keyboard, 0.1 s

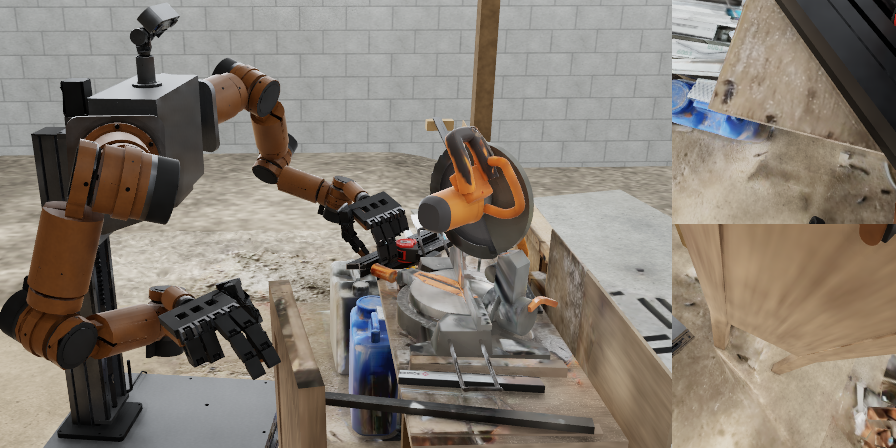R -151 736 1247, 54 84 -5, 10 -1 99, 150, tips -94 -46 167, -184 -207 115, -161 -231 111, -37 -90 43, -19 -109 35. L 117 869 2097, 2 100 -2, 85 -3 -52, 53, tips -97 75 149, -107 130 151, -82 147 151, -36 90 43, -18 109 35. Camera 902, 0 34 94, 100 0 0

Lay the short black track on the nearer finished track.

L> a1 r6 s1 z5 index -1 2 1 middle -3 4 0
